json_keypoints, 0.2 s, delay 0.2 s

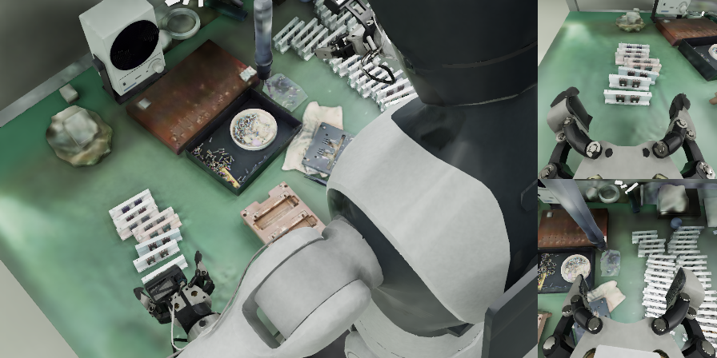R 460 -247 196, 81 11 -58, 14 -99 1, 120. L 301 309 66, 97 -7 -24, -6 -100 7, 120. Camera -182 448 1266, 38 -31 -87, -63 -78 0
{"right": {"points": [362.9, -260.0, 265.7, 449.9, -177.2, 195.8, 470.0, -315.9, 197.1]}, "left": {"points": [184.5, 317.4, 95.2, 296.6, 238.9, 71.4, 304.5, 378.4, 61.1]}}

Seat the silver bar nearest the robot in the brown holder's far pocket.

{"left": {"points": [179.5, 322.2, 88.6, 289.5, 240.9, 64.0, 303.0, 380.5, 62.7]}}
